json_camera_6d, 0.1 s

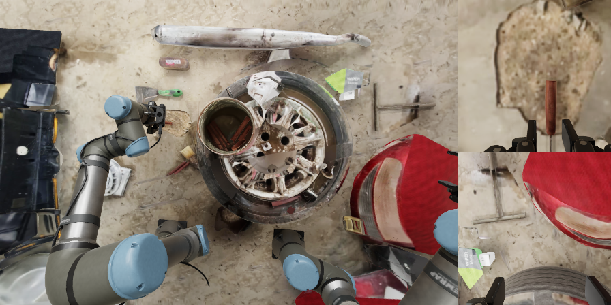R 580 40 568, 9 -24 97, -5 97 24, 78. L -313 -143 960, 11 0 99, -6 100 1, 28. Camera 990, -4 6 -100
{"right": {"position": [0.580, 0.040, 0.568], "rotation": [0.995, 0.067, -0.077, -0.047, 0.969, 0.241], "gripper": 0.078}, "left": {"position": [-0.313, -0.143, 0.960], "rotation": [0.991, 0.061, -0.115, -0.061, 0.998, 0.005], "gripper": 0.028}}

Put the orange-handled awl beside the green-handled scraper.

{"right": {"position": [0.580, 0.040, 0.567], "rotation": [0.995, 0.068, -0.077, -0.047, 0.969, 0.243], "gripper": 0.079}, "left": {"position": [-0.316, -0.141, 0.899], "rotation": [0.992, 0.061, -0.113, -0.060, 0.998, 0.011], "gripper": 0.028}}
